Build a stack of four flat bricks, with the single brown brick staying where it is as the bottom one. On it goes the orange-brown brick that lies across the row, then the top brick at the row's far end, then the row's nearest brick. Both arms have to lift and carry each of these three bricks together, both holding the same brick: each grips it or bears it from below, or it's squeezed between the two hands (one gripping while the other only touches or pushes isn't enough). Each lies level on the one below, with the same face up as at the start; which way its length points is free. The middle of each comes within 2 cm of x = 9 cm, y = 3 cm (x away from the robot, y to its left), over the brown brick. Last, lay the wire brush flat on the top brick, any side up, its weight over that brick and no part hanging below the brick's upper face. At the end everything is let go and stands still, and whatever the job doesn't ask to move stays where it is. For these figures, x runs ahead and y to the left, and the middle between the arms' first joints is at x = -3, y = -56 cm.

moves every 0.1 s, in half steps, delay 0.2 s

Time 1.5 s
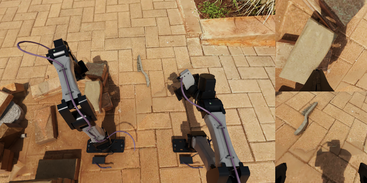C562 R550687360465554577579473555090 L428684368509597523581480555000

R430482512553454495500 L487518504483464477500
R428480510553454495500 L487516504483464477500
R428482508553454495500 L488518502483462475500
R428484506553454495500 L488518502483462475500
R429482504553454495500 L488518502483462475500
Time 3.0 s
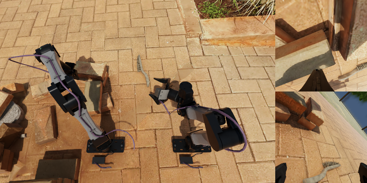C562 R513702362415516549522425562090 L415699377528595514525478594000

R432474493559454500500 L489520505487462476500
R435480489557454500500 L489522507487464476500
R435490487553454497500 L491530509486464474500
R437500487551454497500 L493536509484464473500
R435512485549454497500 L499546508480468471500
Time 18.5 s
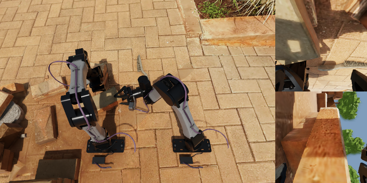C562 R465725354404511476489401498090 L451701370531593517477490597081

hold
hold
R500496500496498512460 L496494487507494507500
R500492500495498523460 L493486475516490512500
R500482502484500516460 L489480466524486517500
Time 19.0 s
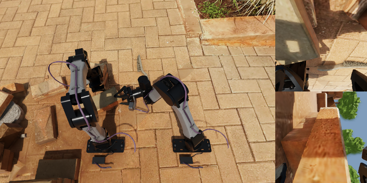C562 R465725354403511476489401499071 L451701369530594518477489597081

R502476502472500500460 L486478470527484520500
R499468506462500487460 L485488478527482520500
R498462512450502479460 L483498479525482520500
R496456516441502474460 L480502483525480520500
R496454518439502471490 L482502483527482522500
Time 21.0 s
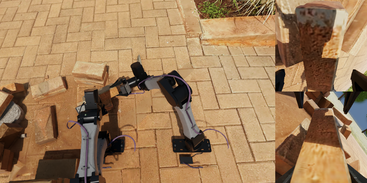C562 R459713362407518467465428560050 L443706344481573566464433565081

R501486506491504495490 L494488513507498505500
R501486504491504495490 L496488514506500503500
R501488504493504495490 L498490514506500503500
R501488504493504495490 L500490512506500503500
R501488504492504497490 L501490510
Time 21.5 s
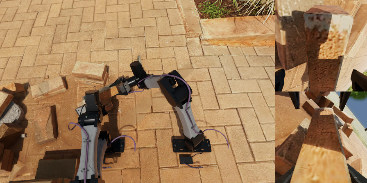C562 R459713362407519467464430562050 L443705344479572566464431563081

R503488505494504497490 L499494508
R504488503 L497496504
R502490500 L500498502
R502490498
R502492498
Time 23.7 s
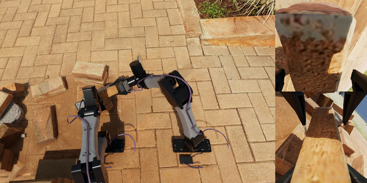C562 R459712363407521469463434566050 L440710353481573566466433566081

R500494498 L501516510
R500494498 L501520510
R500494498 L499524510
R500496498 L499520508
R500496498 L501514506
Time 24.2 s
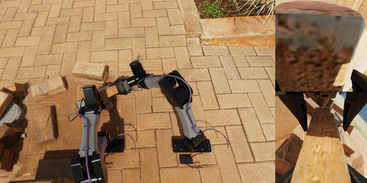C562 R459712363407521469463434566050 L439712355481573566466432565081

R500496498 L502510502
R500496498 L502510498
R500496498 L503512496
R500496498 L505512497
R500494498 L503510496
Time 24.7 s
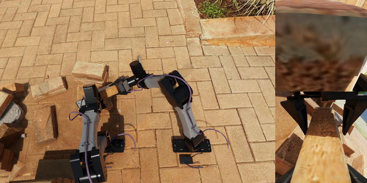C562 R459712363407521469463433565050 L439714356482573566466433566081

R500494498 L502504498
R500494498
R500496498
R500494500
R500496498
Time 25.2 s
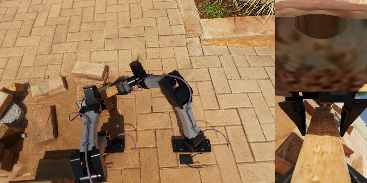C562 R459712363407521469463433565050 L440714356483573566467433567081

R500496498
R500496500
R500494500 L497500504500500500460
R500494498 L497498508502498500460
R498490498500498502490 L496490512506498503460
R498486498501496504490 L496484514508498503460
R496478497503496506490 L495468523514498504460
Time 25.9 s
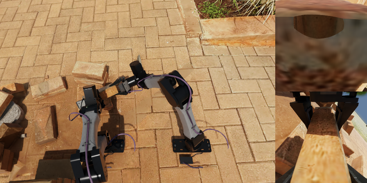C562 R459712363407521469463433565050 L439714356483573566467432566050

R496470497505494507490 L490454531520498505460
R494458497507494509490 L488432541527498506490
R492444497509492511490 L487410549533498507490
R494438497509494511490 L489404549533498507490
R494432497509494511490 L489396547533498507490
R494424497509494511490 L489388547533498507490
R494416499510494512490 L489380549535498509490
R494412501512494514490 L487374551537498509490
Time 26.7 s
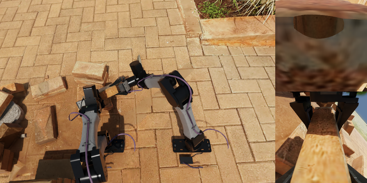C562 R460712362408521468462435566050 L440714355484574565466434567050

R491408505516496514490 L484368554539498512490
R491410509518496517490 L482370558542498514490
R488410510520496517490 L481368560544498516490
R488410512522496519490 L479368562546498517490
R488412512522496519490 L477370561546498517490
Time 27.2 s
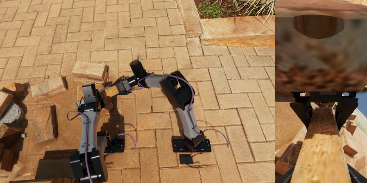C562 R460710361408522467461438568050 L441712354486577562464438569050

R488414514524496519490 L477370563546498517490
R486416514524496519490 L479372564546498517490
R488414514524496519490 L479372562546498517490
R488412514524496519490 L479374560544498516490
R488410516522498517490 L480376554540498516490
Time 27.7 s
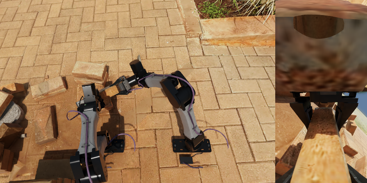C562 R460709361408522467460439569050 L441711354486577562464438570050

R488410516520498515490 L481384550536498515490
R490414515520498515490 L482394542530498514490
R490418515518500513490 L485404536526500514490
R490424515518500513490 L485410536526500514490
R490426517518500513490 L483416532522500513490
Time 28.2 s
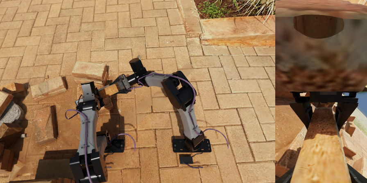C562 R460705360408522467460439569050 L441708354486578561464439570050

R489426519519502511490 L484420530520500513490
R489424519519502511490 L486420528518500513490
R491422523519504511490 L486422526516502512490
R488426525520504513490 L486426528518502515490
R488430525522504513490 L484430530520502515490
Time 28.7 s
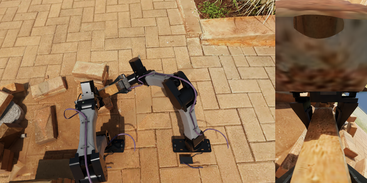C562 R461703359409523465459442571050 L441706352487580558462442572050

R488434527524504514490 L483434532520502515490
R488434527524504514490 L483434532522502515490
R488434527524504514490 L483434532522502515490
R488434527524504514490 L483434534522502515490
R488438527524504514490 L483438532522502515490
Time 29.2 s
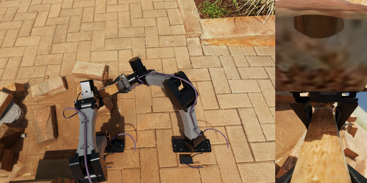C562 R461703359409523465458443571050 L441705352487580558462442572050

R491452521521504511490 L488452527518502513490
R496470514515504508490 L492472517513502510490
R497488508507502505490 L493490509505500505490
R497496504 L494498503
L496502501
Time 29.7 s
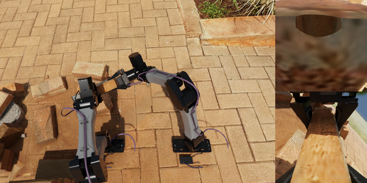C562 R459695363408521468463435566050 L440697356484574565466434567050

hold
hold
R475504488502504500490 L473508492500502502490
R453510475504506501490 L450514483502506502490
R432516464504512501490 L429520472502512502490
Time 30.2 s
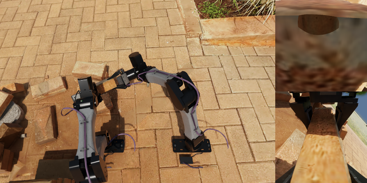C562 R458695363407521470464433565050 L438696357483573567468432566050

R427524461504514501490 L422528465502514502490
R440526467504512501490 L439530473502512500490
R440526469506512503490 L440528479504514501490
R435526475509512505490 L435526487506516501490
R440524479509512507490 L439522489508516501490
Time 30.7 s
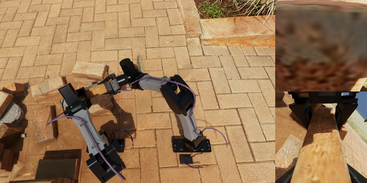C562 R445696355406523476466434567050 L425699350486572568470432567050

R432522478511510510490 L433518489510516503490
R426516478514512512490 L425508489513516506490
R430508482516510512490 L428498494515516506490
R422498483520510515490 L420486497519516509490
R413486486524510519490 L411472500522516513490
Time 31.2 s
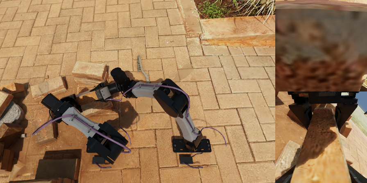C562 R433703347406528482468437571050 L413707344495574567471435570050

R416480492527510522490 L412462506526516516490
R413480490527510522490 L411462504526516516490
R411482487525510520490 L409464501526516514490
R415482488525510520490 L411466502524514514490
R411482485526510518490 L409466499524514514490
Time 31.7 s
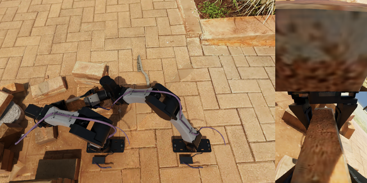C562 R419705341405528486471436571050 L399708339498573568474434571050

R411482485528510518490 L409466497526514514490
R415482486528510516490 L411464498526514514490
R413484484528510516490 L411464498526514514490
R413484484528512516490 L409466497526514514490
R417482486530510516490 L413464500528514514490
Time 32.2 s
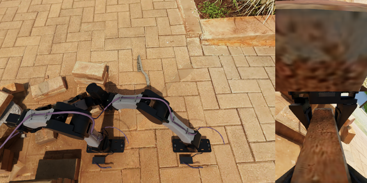C562 R404706335404528491474435572050 L384709334501573569478433571050

R423484487530510516490 L419464501528514514490
R433482491530508516490 L431464502528512514490
R440482496530508516490 L438462507528510514490
R450480499530508516490 L446460511528510514490
R459480504530508514490 L456460514528510514490
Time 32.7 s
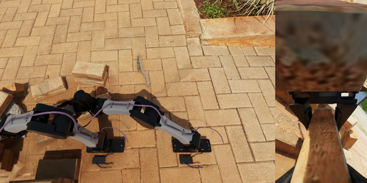C562 R390707329404527495478434572050 L370710329505572570481432571050

R465480505530508514490 L461460517528508514490
R467480507530506514490 L465460517528508514490
R469480508530506514490 L465460517528508514490
R469480508530506514490 L465460517528508514490
R471482506528506514490 L468462516528508514490
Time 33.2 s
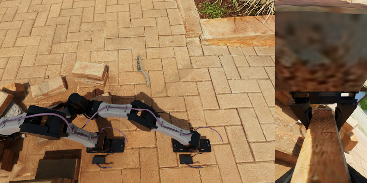C562 R386707328404527496478433571050 L365710328506571570482432571050

R471482506528506516490 L468462516528506514490
R477482509528506516490 L473462518528506514490
R480480511528504514490 L477460521528506514490
R484478514528504514490 L481460524528506514490
R486478514528504514490 L483458524528506514490
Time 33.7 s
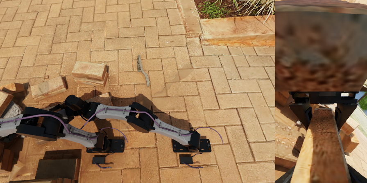C562 R383708326404527497479433572050 L363711326507571570482432571050

R488480514528504516490 L484460524528506514490
R488480514528504516490 L484460524528506514490
R488480514528504514490 L485460522528506514490
R488480514528504516490 L484460524528506514490
R488480514528504516490 L484460524528506514490
R477486519533504521490 L474464527533504521490
R466494524539502528490 L463468531539502528490
R468498524537502527490 L463476531537502527490
R477504523535502527490 L471484532535502527490
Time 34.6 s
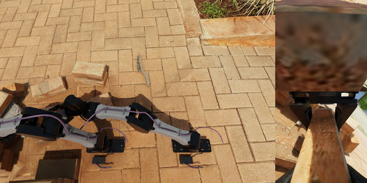C562 R381708326403526497480432571050 L361711326505570571483431570050

R487506520531504521490 L484490530531504521490
R489506521531506521490 L486490530531506521490
R489504519530506518490 L488490529530508518490
R491514519528508518490 L488500527526508518490
R491518519526508518490 L488504527524508517490
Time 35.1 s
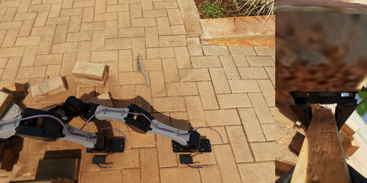C562 R380711327403523495480429568050 L359714326501568573483428568050

R491524519524508516490 L489510523522506517490
R491530519524508516490 L489516521520506515490
R493534519522508513490 L491522521518508515490
R493538519520510513490 L493526521514508512490
R493542519519510511490 L493532519512508512490
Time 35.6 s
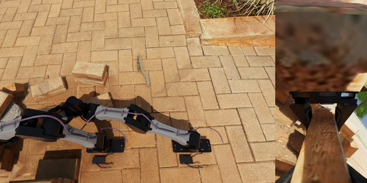C562 R380712327403522495480427566050 L359714326499566575483426565050

R495546520519510511490 L493534519512508512490
R496544518519510511490 L495534520513508510490
R495544520519510509490 L495532520513508510490
R495542520517510508490 L495532520513508510490
R496542518517510508490 L495532520513508510490
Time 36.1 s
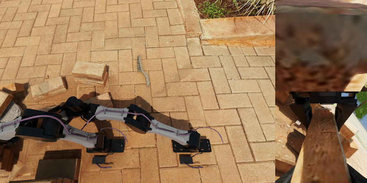C562 R380712327402521494481427565050 L359714326499566575484426565050

R495542520517510508490 L495532520511508510490
R496542518517510508490 L495532520511508510490
R496540518517510508490 L495532520511508510490
R496538518517510506490 L497530520513508508490
R496538518518510504490 L497530520511508508490
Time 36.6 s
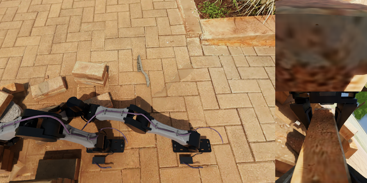C562 R380713327402519494482426565050 L359714326499566575485425565050

R496536518516510504490 L497530520511508508490
R497536518516510504490 L497530520511508508490
R497534518516510504490 L497528520511506506490
R497532518516510502490 L499528518511506506490
R497532518516510502490 L499528518511506506490
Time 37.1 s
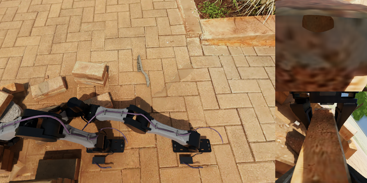C562 R379713327402518494483426565050 L358714326498565576486425565050

R497524520516510502490 L499522522511506506490
R497516522514510500490 L499514524512506504490
R496514528514510500490 L498512530510506503490
R496512532514510500490 L497510534510506503490
R495514534514510500490 L497514536510506503490
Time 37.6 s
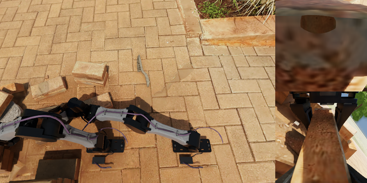C562 R379714327402517494484425564050 L358715327498565576487425564050

R497518536514510498490 L499516538510506503490
R499524534514512498490 L499522536510506501490
R500530532514512498490 L501528535510506501490
R500532530514512498490 L501530533510506501490
R502536531514512498490 L501534533510506501490
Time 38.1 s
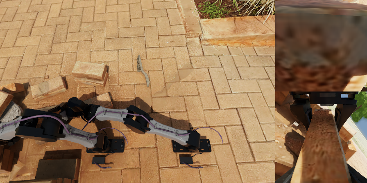C562 R378713327401516494484425565050 L358714327497565576487425564050

R502540531514512498490 L501540533510506501490
R502542531514512498490 L501540533510506501490
R502540531514512498490 L503540533510506501490
R502540531514512498490 L501540533510506501490
R502540531514512498490 L501540533510506501490
R501540533514512498490 L501540533510506501490
R501540533514512498490 L503540533510506501490
R500538528514510498490 L503540533510506501490
R502540529515512496490 L503540533510506501490
R502538529515512496490 L503538533510506501490
R502538531513512496490 L503538533508508501490
R502538529513512496490 L503540533508508501490
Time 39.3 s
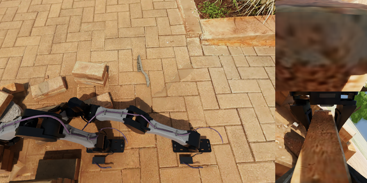C562 R378714327401515493484425564050 L357715327496565576487424564050

R506564517504510486531 L502534529508506501490
R509590507495508479531 L503528523506504501490
R515616496482506469527 L501522518506504501490
R515644492470506455500 L504524517506504499490
R517644492468506453500 L504524517506504499490
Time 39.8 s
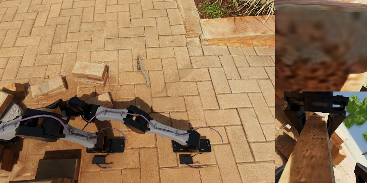C562 R378709328401508494490419557080 L357715327496565576488424564050

R515646494468508453500 L506524517506502497490
R515646496468508453500 L506524517506502497490
R517646496468508453500 L506524517506502497490
R517646496468508453500 L506524515506502497490
R520668485461506444500 L505518511505502497490
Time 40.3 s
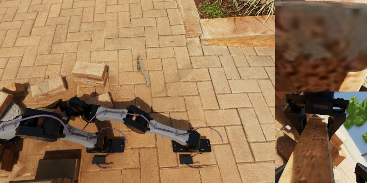C562 R378710328401508493490419558081 L357715328496565576489424564050

R518650484465504447500 L507518511505502495490
R526614487474502458500 L505510505503500496490
R535588495480502467500 L504504499503498496490
R549558499486500474500 L504504501
R557526496489498478500 L504506501503498494490
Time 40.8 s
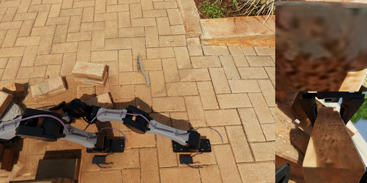C562 R381719328401514496486425564081 L357714328496565576490424564050

R561504496492496485500 L506506503503498494490
R563484499495496489500 L506506503503498494490
R555468500497496494500 L506506503503498494490
R546458500497496495500 L506506503503498494490
R536462499497496495500 L506506503503498494490
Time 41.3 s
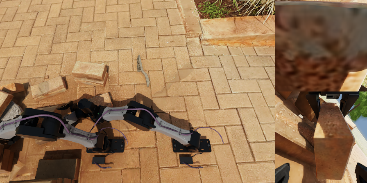C562 R392714329401513496487424564081 L357714328496565576491425565050

R527484496495496489500 L506506503503498494490
R523504493494496485500 L506506503503498494490
R521518493491496481500 L506506503503498494490
R521524495491496479500 L506506503503498494490
R519522497491496481500 L506504503
